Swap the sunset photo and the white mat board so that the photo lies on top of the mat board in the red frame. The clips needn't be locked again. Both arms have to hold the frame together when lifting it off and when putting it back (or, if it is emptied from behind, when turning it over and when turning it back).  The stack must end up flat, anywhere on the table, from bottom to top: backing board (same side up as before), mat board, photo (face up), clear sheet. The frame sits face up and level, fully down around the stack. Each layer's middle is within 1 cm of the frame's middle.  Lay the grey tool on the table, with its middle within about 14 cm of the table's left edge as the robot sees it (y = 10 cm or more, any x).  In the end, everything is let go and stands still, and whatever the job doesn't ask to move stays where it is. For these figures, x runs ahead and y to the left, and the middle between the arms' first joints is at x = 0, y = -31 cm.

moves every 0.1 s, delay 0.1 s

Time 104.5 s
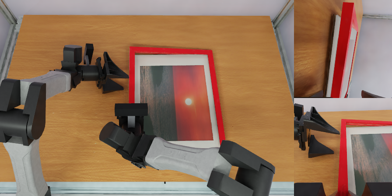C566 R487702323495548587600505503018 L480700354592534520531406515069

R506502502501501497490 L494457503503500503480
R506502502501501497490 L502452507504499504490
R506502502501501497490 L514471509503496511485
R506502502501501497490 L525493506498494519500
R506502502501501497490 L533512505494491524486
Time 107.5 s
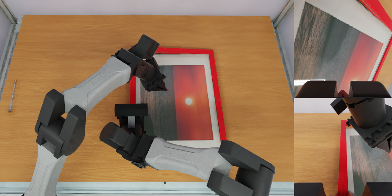C566 R488701323496547588600502503018 L518699347548585521578448534000

L484543503493496508500
L485542504494497508500
L485541504494497507500
L485541504494497507500
L487536502494497507500
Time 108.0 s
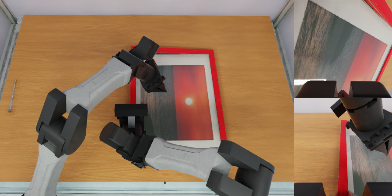C566 R488702323497547588600502503018 L518703347546586520579449535000

L489525502496498505500
L492512503498498503500
L494503503
L496502501
L497502501
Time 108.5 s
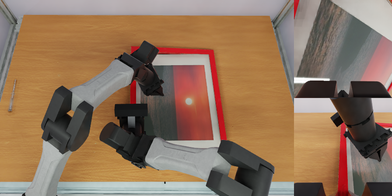C566 R488702323497547588600502503018 L516710347543589517580454538000

L497502501
L497502501
L497502501
L498502501
L498502501
L499502501
L499502501
L499502500
L499502501
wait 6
L499505500
L499508500
R506499500 L499508500
R513500500 L499508500
R519500499 L499508500
R524496501 L499508500
R527495502 L499507500
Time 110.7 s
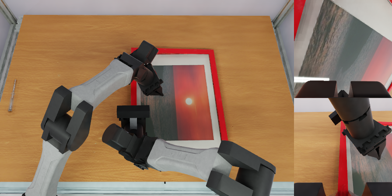C566 R489703322495547588600504504018 L516710347543589517580454539000

R529496504 L498507500
R523501505500502498490 L498507499
R518505505501503497490 L498507499
R512503505501502498490 L498506498
R506499503 L498503498
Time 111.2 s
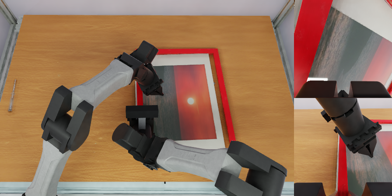C566 R495705322495549587600503504018 L516710347543589517580454539000

R505498503 L498500498
R505498503 L498497498
R505498503 L498494498
R505498503 L498493499
R504498503 L499493500
R504498503 L499493500
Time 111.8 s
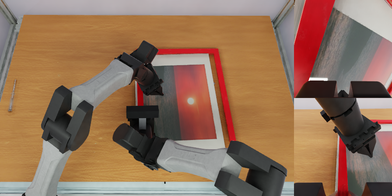C566 R495705322495549587600503504018 L516710347543589517580454539000

R504498503 L500493500
R504498502 L500493500
R504498502 L500493500
R504498502 L501493500
R503498502 L502493500
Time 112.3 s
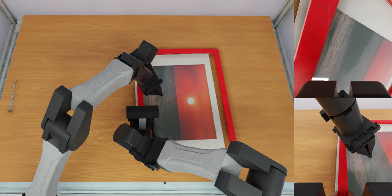C566 R495705322495548587600503504017 L515710347541589517580455539000

R503498502 L503493500
R502498501 L503494500
R501498501 L503494500
R501498501 L503494499
R500498501 L503494499
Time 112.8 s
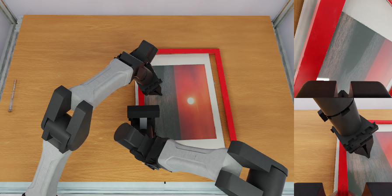C566 R496705323495548587600503504017 L514710347540590517581456539000

R500498500 L503494499
R500498500 L503495499
R500498501 L503495499
R500498500 L503495499
R500498500 L503495500
R500498500 L503495500
R499498500 L503495500
R499498500 L503495500
R499498500 L502496500
R499498500 L502496500
R498499500 L502496500
R498499500 L502496500
R498499500 L502496500
R498499500 L502496500
R498499500 L502496500
R498499500 L502496500
R498499500 L502496500
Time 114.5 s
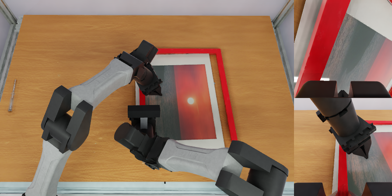C566 R497705323496548588600502503017 L514710347540590517581456539000

R497499500 L502497500
R498499499 L501497500
R498499499 L501497500
R498499499 L501497501
R498499499 L501497501
R498499500 L501497501
R498499500 L501497501
R498499500 L501497501
R498499499 L501497501
R498499500 L501498500
R498500500
hold
R498500499
